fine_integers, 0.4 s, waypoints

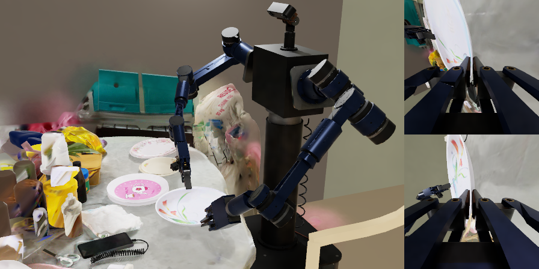R 458 221 91, 14 87 -46, -10 -45 -89, 3. L 489 481 92, 16 -76 -63, 2 64 -76, 4. Camera 935 1678 851, -32 -88 -34, -94 34 0
45844,22085,9054,-20437,1920,-854,319,48888,48147,9196,-710,27074,-12613,370

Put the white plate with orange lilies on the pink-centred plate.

51733,6971,9016,-19831,1407,-600,0,53556,33225,9258,-1220,26992,-12189,0
